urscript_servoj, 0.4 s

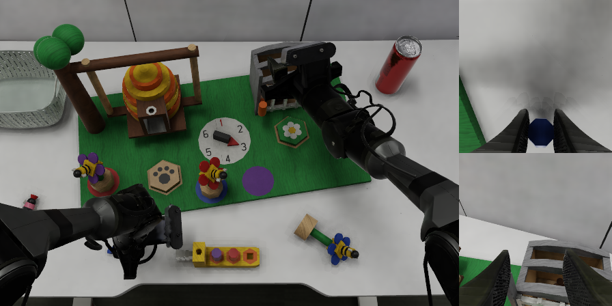R joints 23 106 -64 1 -15 -1, 489 -98 215, 85 37 -37, 39 -92 -3, 40. L joints -41 102 -42 15 46 30, 186 192 26, -5 28 -96, -99 -12 1, 17. Camera -1 -8 889, 41 1 -91, 2 -100 0
servoj([0.4067, 1.8468, -1.1151, 0.0218, -0.2621, -0.0154]) # right
rq_move(153) # right
servoj([-0.7152, 1.7866, -0.7282, 0.2670, 0.8087, 0.5250]) # left
rq_move(212) # left

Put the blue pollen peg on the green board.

servoj([-0.7225, 1.7852, -0.7105, 0.2876, 0.7909, 0.5106]) # left
rq_move(255) # left
